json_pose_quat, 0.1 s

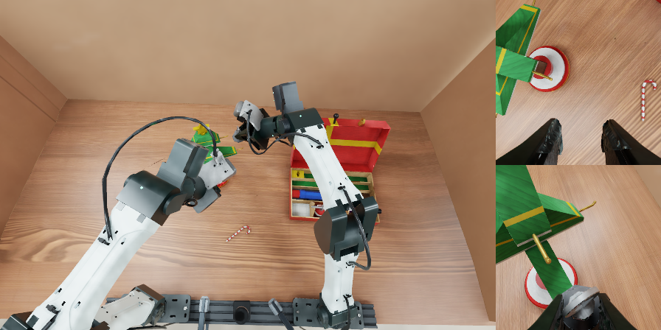R 473 20 237, 19 80 -57, 97 -23 1, 23. L 293 87 261, 42 -25 -87, -75 -64 -18, 23. Camera 54 -19 862, 45 2 -89, 3 -100 -1
{"right": {"position": [0.473, 0.020, 0.237], "rotation": [0.285, -0.694, -0.553, -0.363], "gripper": 0.023}, "left": {"position": [0.293, 0.087, 0.261], "rotation": [0.021, 0.869, -0.426, 0.250], "gripper": 0.023}}

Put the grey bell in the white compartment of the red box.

{"right": {"position": [0.453, -0.020, 0.209], "rotation": [0.235, -0.765, -0.481, -0.357], "gripper": 0.013}, "left": {"position": [0.332, 0.099, 0.320], "rotation": [0.119, 0.817, -0.474, 0.307], "gripper": 0.033}}
